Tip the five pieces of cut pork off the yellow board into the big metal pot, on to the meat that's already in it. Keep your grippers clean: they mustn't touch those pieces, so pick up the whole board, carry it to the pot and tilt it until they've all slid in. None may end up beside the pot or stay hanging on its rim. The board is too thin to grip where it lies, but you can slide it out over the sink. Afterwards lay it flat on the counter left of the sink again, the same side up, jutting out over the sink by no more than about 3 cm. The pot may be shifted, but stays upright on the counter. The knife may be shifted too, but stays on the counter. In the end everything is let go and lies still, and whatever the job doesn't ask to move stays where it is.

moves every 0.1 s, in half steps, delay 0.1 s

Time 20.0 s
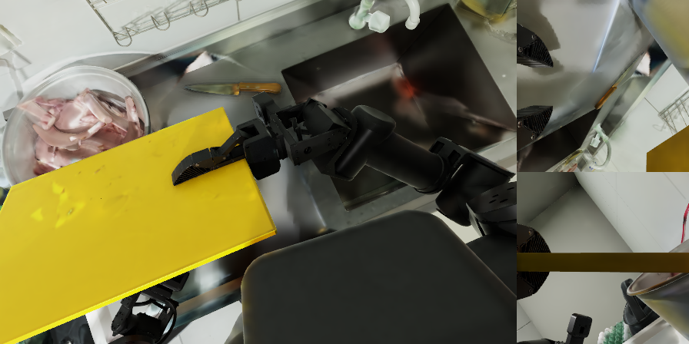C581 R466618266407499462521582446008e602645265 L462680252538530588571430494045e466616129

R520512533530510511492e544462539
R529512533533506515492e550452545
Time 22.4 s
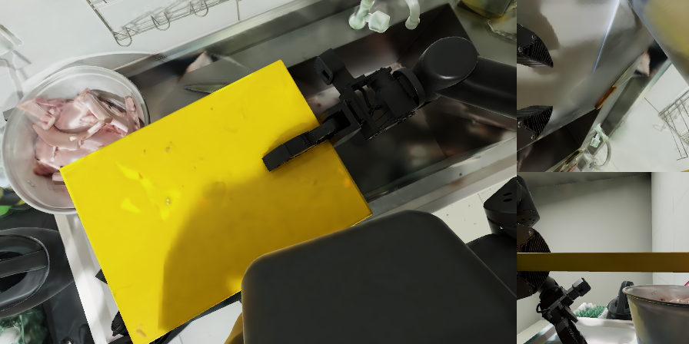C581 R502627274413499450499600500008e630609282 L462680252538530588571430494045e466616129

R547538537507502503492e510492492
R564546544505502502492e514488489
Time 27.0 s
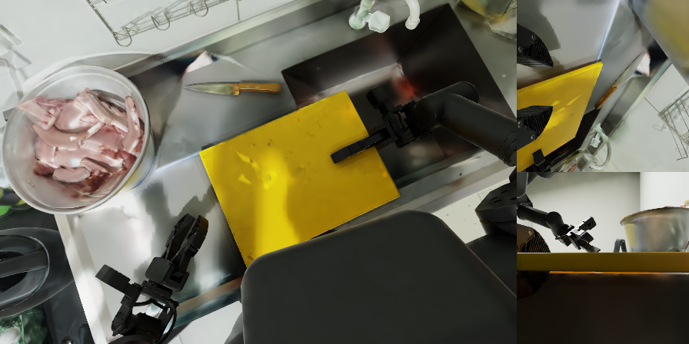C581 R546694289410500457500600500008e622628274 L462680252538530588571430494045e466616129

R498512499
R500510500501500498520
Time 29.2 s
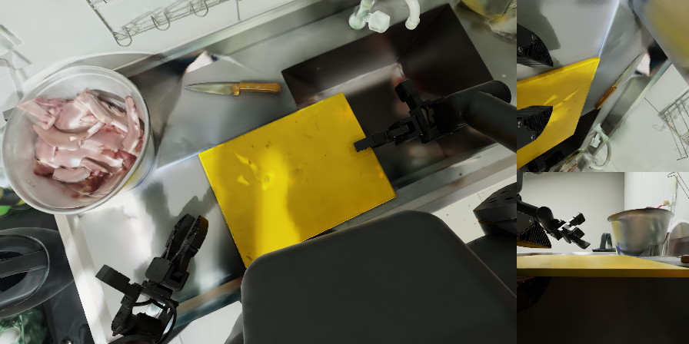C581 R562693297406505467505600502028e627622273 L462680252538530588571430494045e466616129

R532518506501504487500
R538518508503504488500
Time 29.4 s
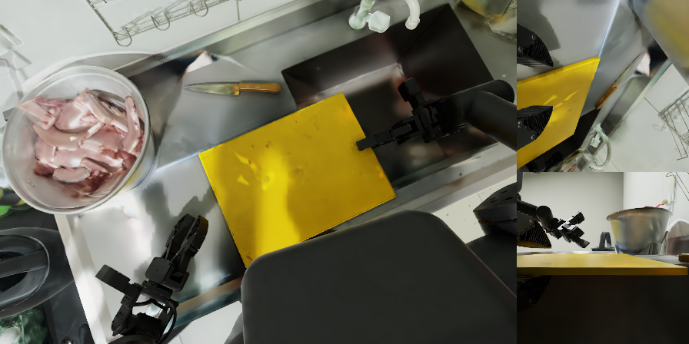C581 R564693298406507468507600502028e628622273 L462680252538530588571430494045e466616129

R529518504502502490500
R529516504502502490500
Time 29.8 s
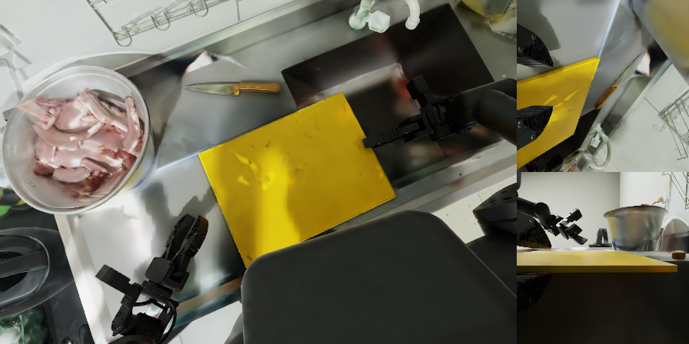C581 R569694300405510470509600503028e629620273 L462680252538530588571430494045e466616129

R529518504501504492500
R529518504502502490500e503488508
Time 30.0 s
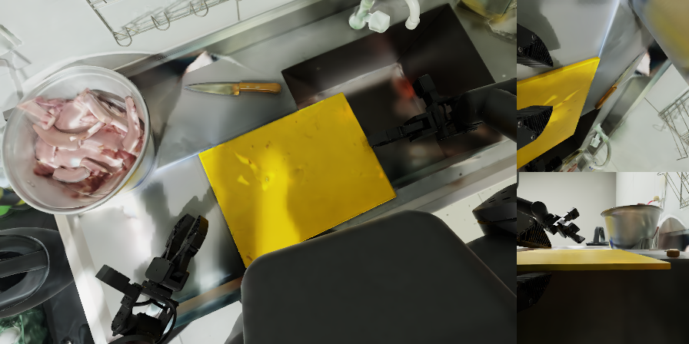C581 R571694302405510472510599503028e629619273 L462680252538530588571430494045e466616129

R533516504500502489500e505486509
R540518505501502487500
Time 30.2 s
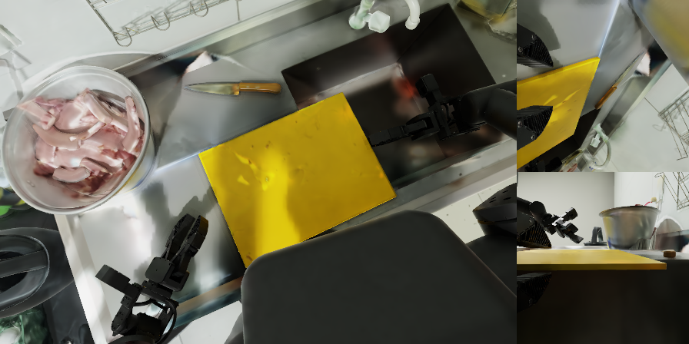C581 R573693303404511473511599504028e630618274 L462680252538530588571430494045e466616129

R530518502500502489500
R518516499500502491471
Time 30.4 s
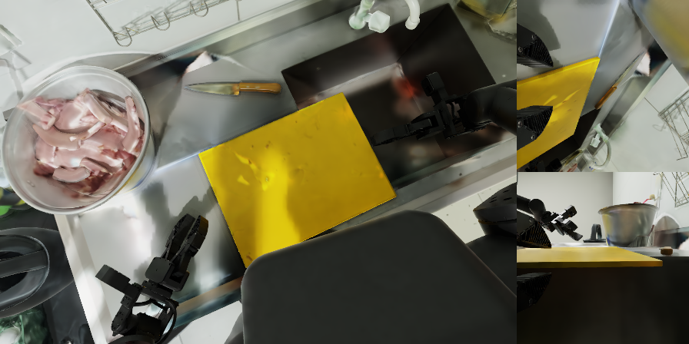C581 R575694303404513474512599504028e630618274 L462680252538530588571430494045e466616129

R511516494501500494471
R510518493501500494480
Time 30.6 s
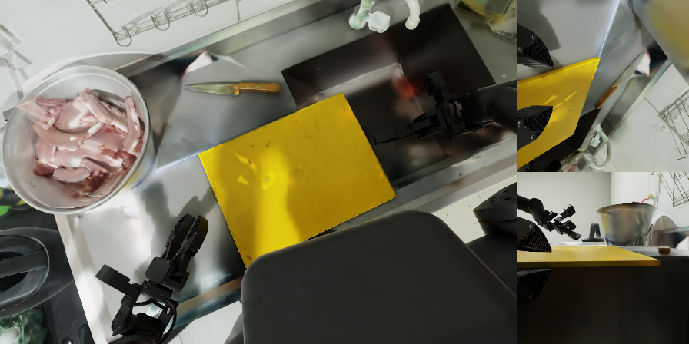C581 R575694304404513475512599504002e630617274 L462680252538530588571430494045e466616129

R510516493499500493500
R509516495499500493500
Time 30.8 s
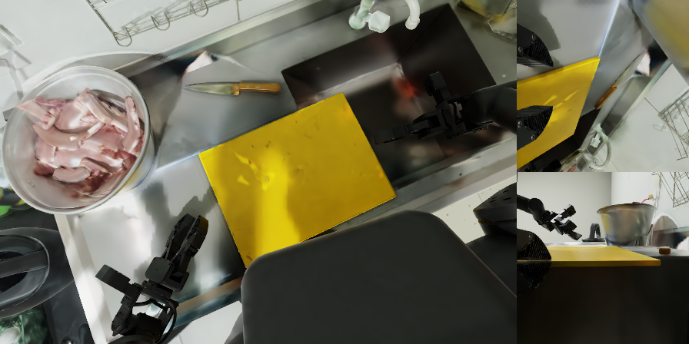C581 R576694303404513475513599504000e630617274 L462680252538530588571430494045e466616129

R508512497
R505508498
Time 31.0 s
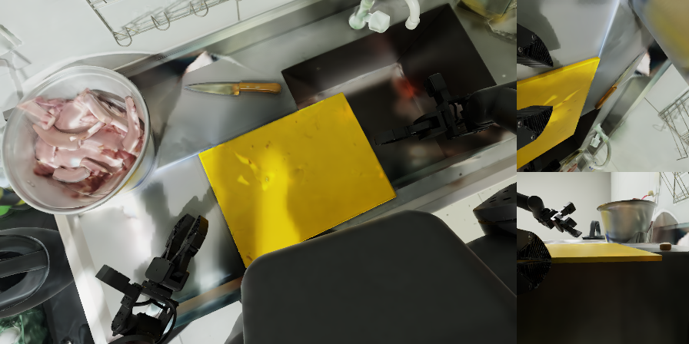C581 R576695303404515475514599504000e630617274 L462680252538530588571430494045e466616129

R494504495501498498500
R483502490
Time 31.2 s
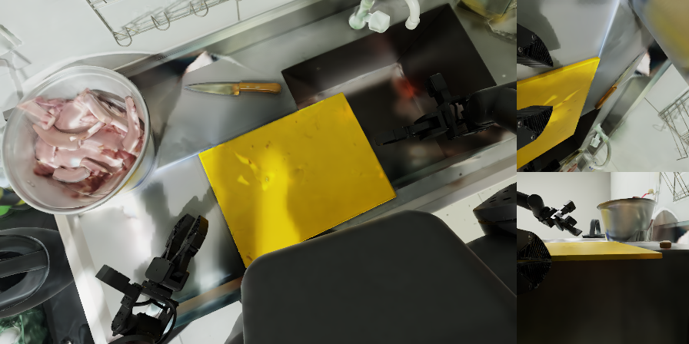C581 R576696303405516474515599504000e630617274 L462680252538530588571430494045e466616129

R476498489499496502500
R478498490
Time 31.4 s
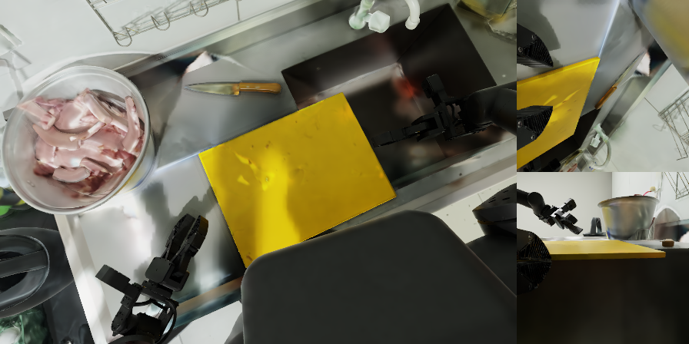C581 R574696302405516473515599504000e630617274 L462680252538530588571430494045e466616129

R475498491499496502500
R476498489
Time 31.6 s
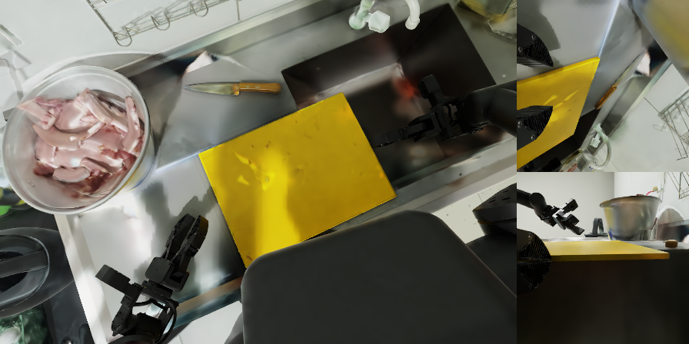C581 R572696301405515472515599504000e630617274 L462680252538530588571430494045e466616129

R474500488499496502500
R475500487
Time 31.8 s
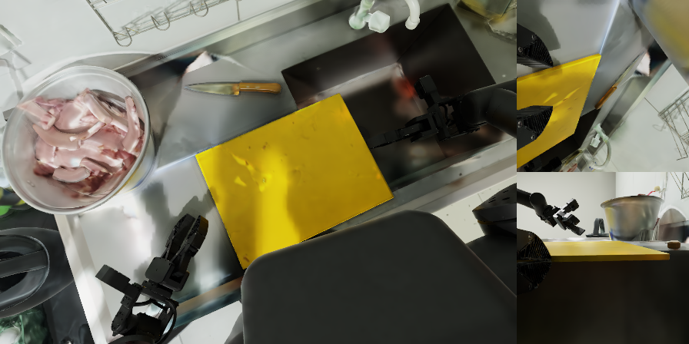C581 R570696300405515471514599504000e630617274 L462680252538530588571430494045e466616129

R473500486499496502500
R473498486
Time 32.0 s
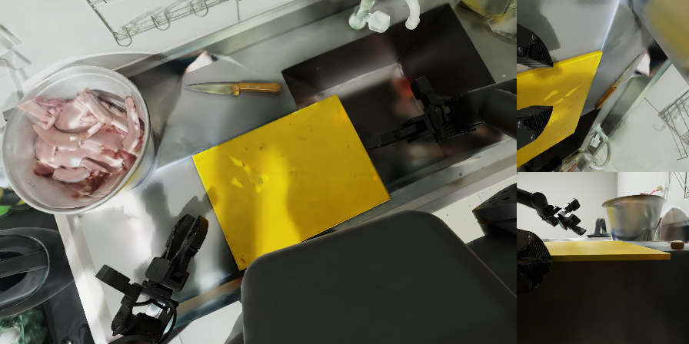C581 R568696299406515470514599505000e630618273 L462680252538530588571430494045e466616129

R474498488498496504500
R474498488
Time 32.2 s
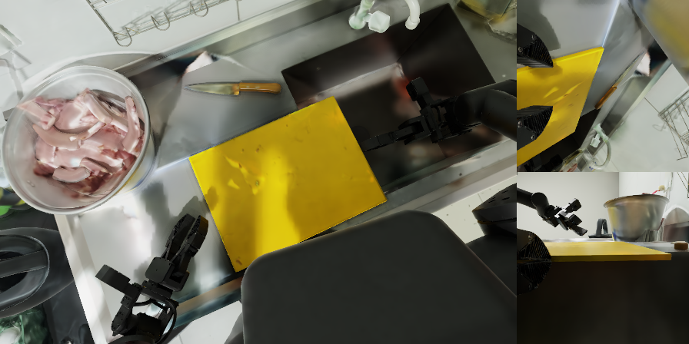C581 R565696298406514469513599505000e630618273 L462680252538530588571430494045e466616129

R473500488499496502500
R473500486
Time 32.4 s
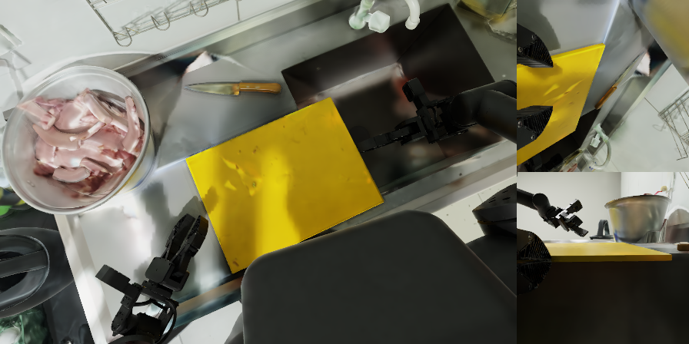C581 R563696297406514468513599505000e630618273 L462680252538530588571430494045e466616129

R473498486499496502500
R473498486498496504500
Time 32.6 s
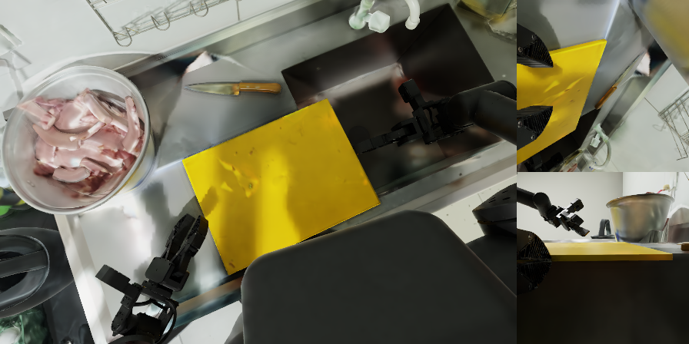C581 R561696296407514467513599505000e630619273 L462680252538530588571430494045e466616129

R473498488498496504500
R473498488499496502500
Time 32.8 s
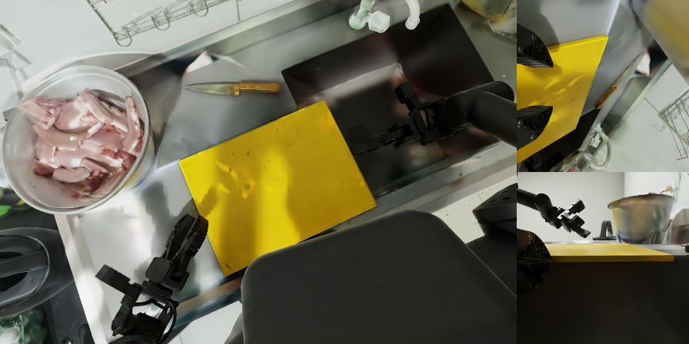C581 R559696295407513466512599504000e629619273 L462680252538530588571430494045e466616129

R475500487500494500500
R474498488
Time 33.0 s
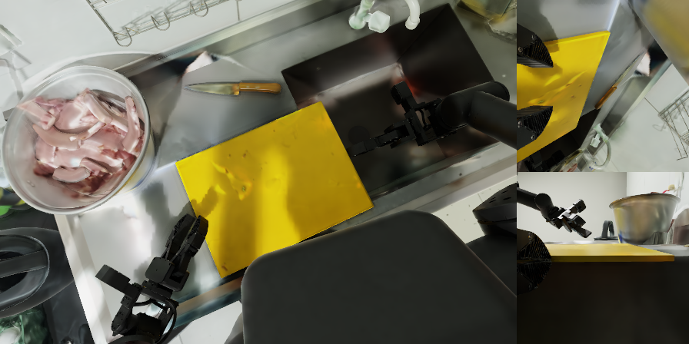C581 R556696294407513465512599505000e629620273 L462680252538530588571430494045e466616129

R473498488499496502500
R473498486
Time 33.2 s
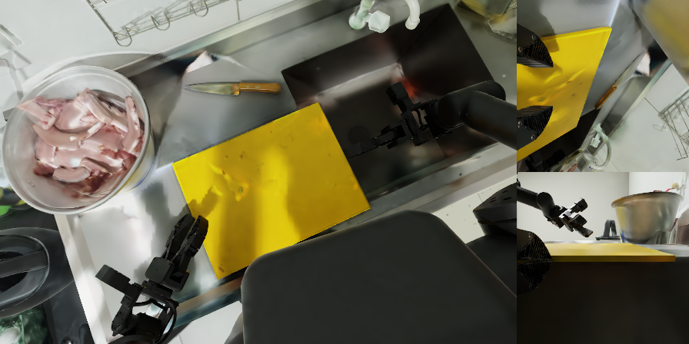C581 R554696293408513464512599505000e629620273 L462680252538530588571430494045e466616129

R473498488498496504500
R473498486
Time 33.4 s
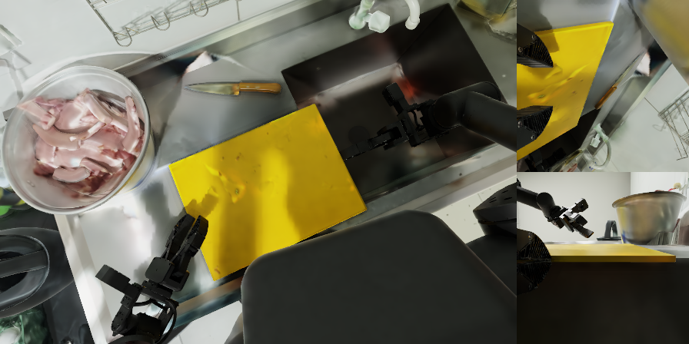C581 R552696292408512463511599505000e628621273 L462680252538530588571430494045e466616129

R473498488499496502500
R475498487497496501500
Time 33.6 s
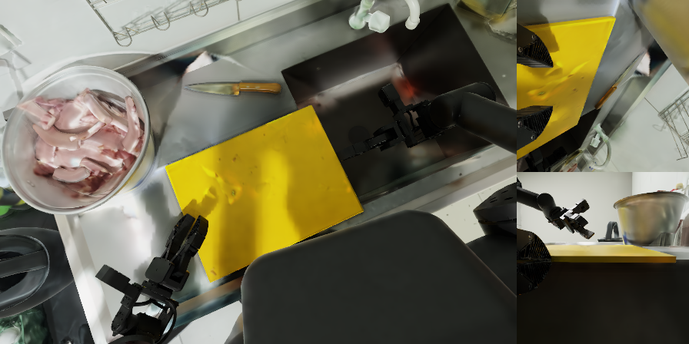C581 R550696291408512462511599505000e627622273 L462680252538530588571430494045e466616129

R473498486499496502500
R473500486499496502500
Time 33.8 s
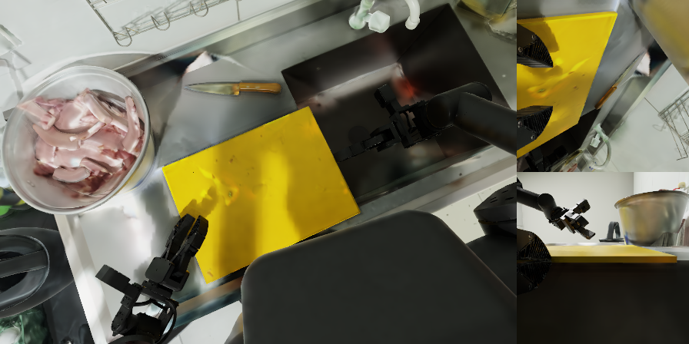C581 R548696290409512461511599505000e627622273 L462680252538530588571430494045e466616129

R488490492
R504484500
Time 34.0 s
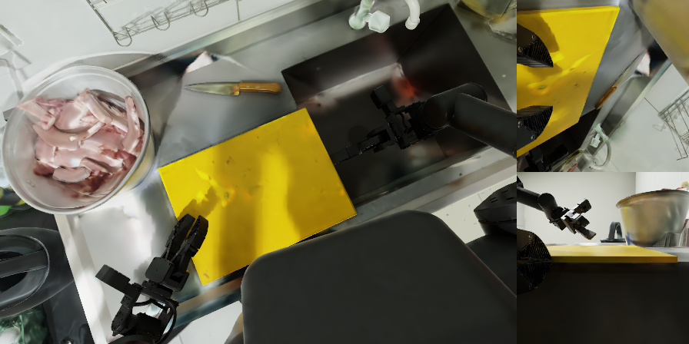C581 R546695289409511460510599505000e627622273 L462680252538530588571430494045e466616129

R515480507499498502540
R516480507500500500540
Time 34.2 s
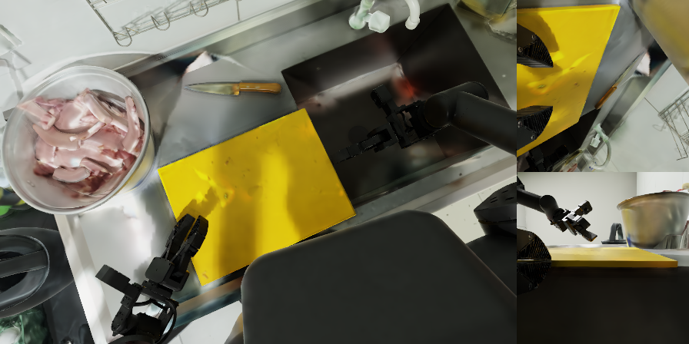C581 R547693290409510459509599504007e628621274 L462680252538530588571430494045e466616129

R516482507500500500540
R517480506500500500537
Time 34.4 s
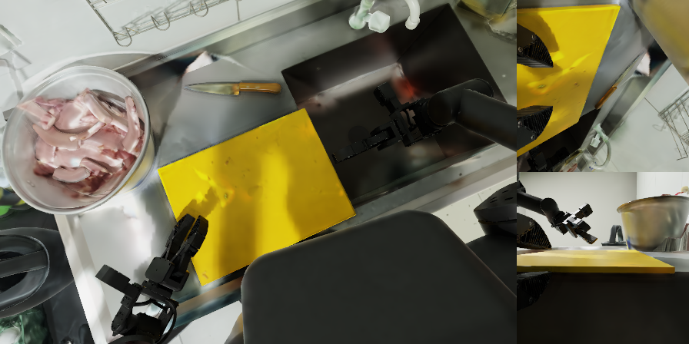C581 R549691291409510460509599504037e629620274 L462680252538530588571430494045e466616129

R515480507500500500525
R516480507500500500515
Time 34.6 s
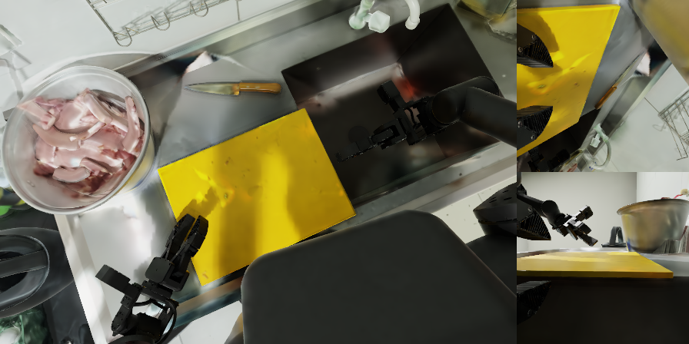C581 R551690291409511460510599505057e630618274 L462680252538530588571430494045e466616129

R515480507500500500505
R515480507
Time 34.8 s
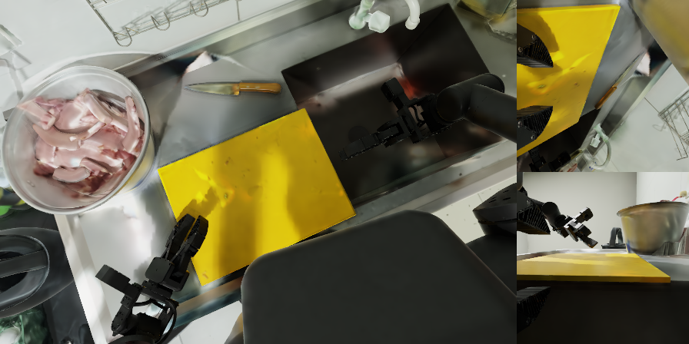C581 R552688292409511460510599505062e631616274 L462680252538530588571430494045e466616129

R509488504
R504494500
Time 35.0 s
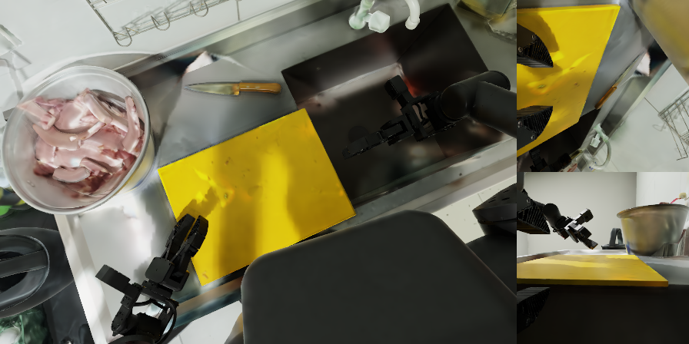C581 R553686293409511460510599505062e631615274 L462680252538530588571430494045e466616129

hold
hold
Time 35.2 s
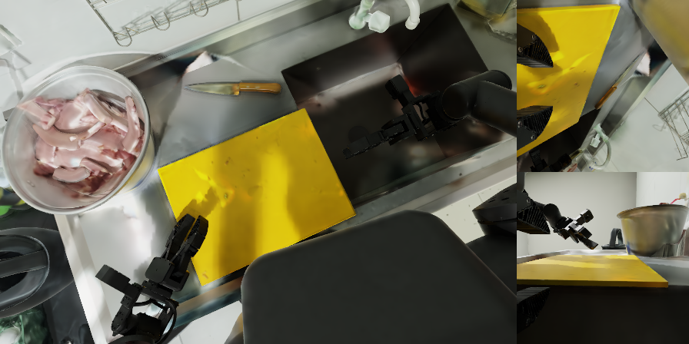C581 R553686292409511460510599505062e632615274 L462680252538530588571430494045e466616129

hold
hold
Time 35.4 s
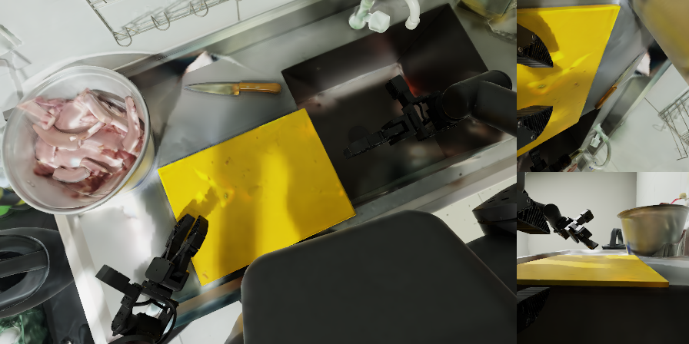C581 R553686292409511460510599505062e632615274 L462680252538530588571430494045e466616129

hold
hold
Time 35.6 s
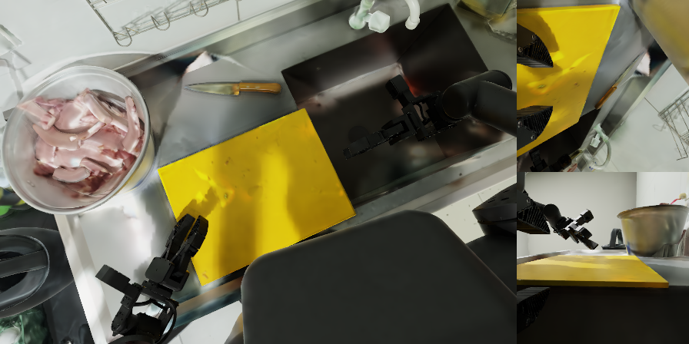C581 R553686292409511460510599505062e632615274 L462680252538530588571430494045e466616129

hold
hold
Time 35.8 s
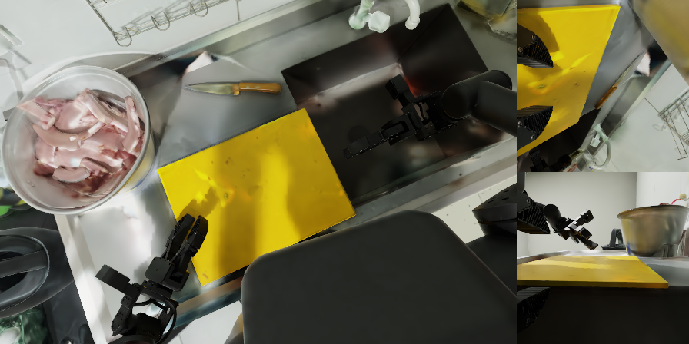C581 R553686292409511460510599505062e632615274 L462680252538530588571430494045e466616129

hold
hold
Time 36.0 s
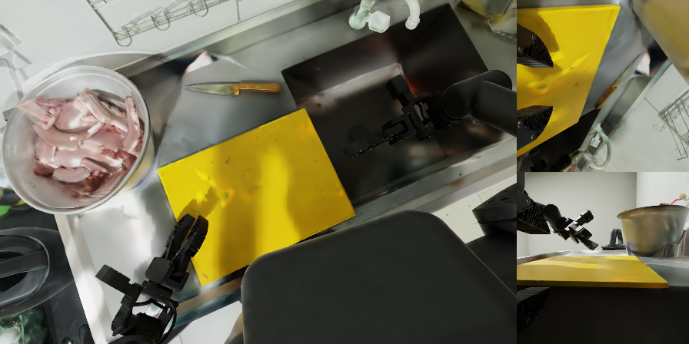C581 R553686292409511460510599505062e632615274 L462680252538530588571430494045e466616129

hold
hold
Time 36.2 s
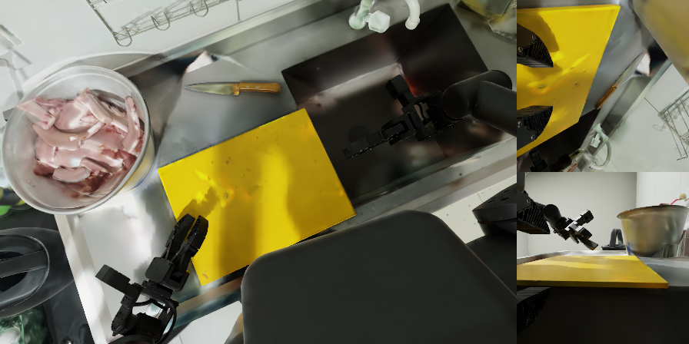C581 R553686292409511460510599505062e632615274 L462680252538530588571430494045e466616129

hold
hold
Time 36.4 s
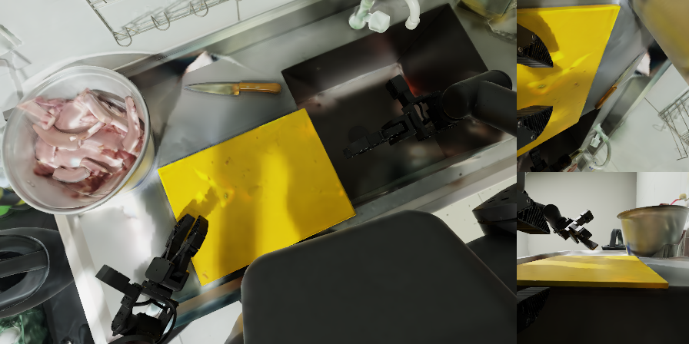C581 R553686292409511460510599505062e632615274 L462680252538530588571430494045e466616129

done
